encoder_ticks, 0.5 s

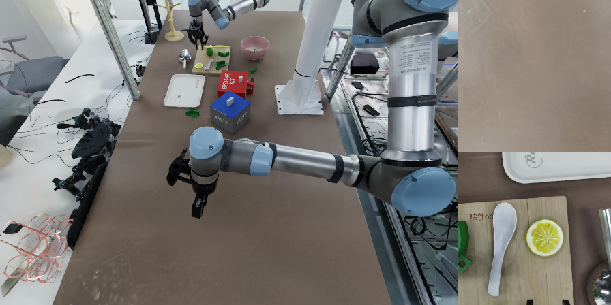R joints 57 -60 84 -86 126 -41, 621 -373 117, 0 0 -100, 99 -11 0, 32. L joints -92 -84 -104 -90 -133 7, 475 804 275, 11 5 -99, -21 -97 -7, 87. Camera 377 1125 1005, 2 -58 -81, -100 -3 0
2696,1369,3001,1070,3477,1579,32,1006,1087,861,1028,533,2131,87

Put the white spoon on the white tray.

2646,1236,3130,1102,3454,1771,32,1006,1087,861,1028,533,2131,87
